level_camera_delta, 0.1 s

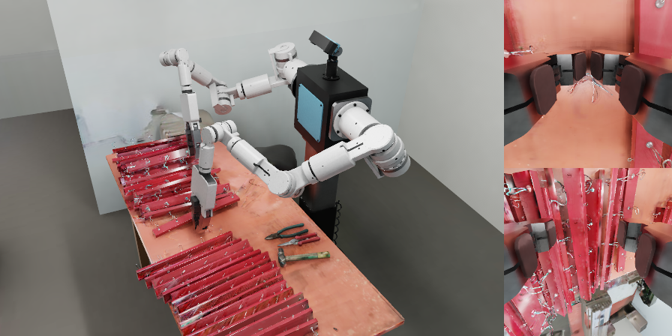R -257 1122 1746, 12 90 -41, 33 -43 -84, 100. L -222 1286 1419, -14 99 -7, -44 1 90, 21. Camera 1298, 0 56 83, 100 0 0

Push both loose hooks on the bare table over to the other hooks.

R503500498500499500501 L509500506500500499508
